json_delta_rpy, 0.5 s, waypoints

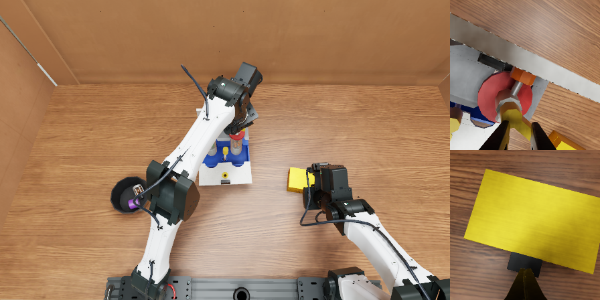R 277 -213 80, 51 5 -86, 9 -100 0, 0. L 445 14 195, 28 -13 -95, 44 -87 24, 17. Camera -18 47 923, 46 1 -89, 1 -100 -1

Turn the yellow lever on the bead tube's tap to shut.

{"right": {"position": {"x": -0.2, "y": 0.0, "z": -0.2}}, "left": {"position": {"x": 3.1, "y": 6.1, "z": -14.2}, "rotation": {"roll": 14.9, "pitch": 1.6, "yaw": -49.1}}}
